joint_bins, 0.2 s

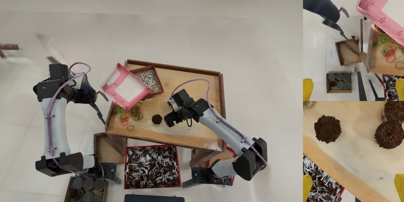R joints 40 85 74 -58 2 4, 262 -101 168, 30 21 -93, 57 -82 0, 94. L joints 13 78 98 -84 6 12, 276 358 296, 45 -1 -89, -1 -100 1, 94. Camera -121 27 957, 51 1 -86, 5 -100 2

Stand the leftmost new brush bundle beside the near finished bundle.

134 136 128 136 129 128 255 128 128 128 128 128 128 255
